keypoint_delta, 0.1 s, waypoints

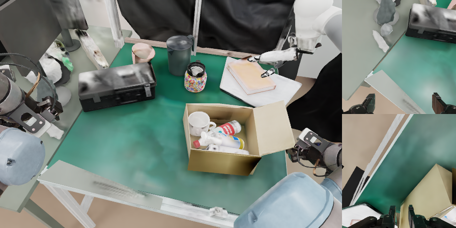R 427 727 455, -22 75 63, -94 1 -34, 23. L -361 521 410, -5 94 35, 93 -9 37, 87. Camera 892, 0 76 65, 100 0 0

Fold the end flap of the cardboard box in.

R475487496478500492522499507 L499500499505500502497501498
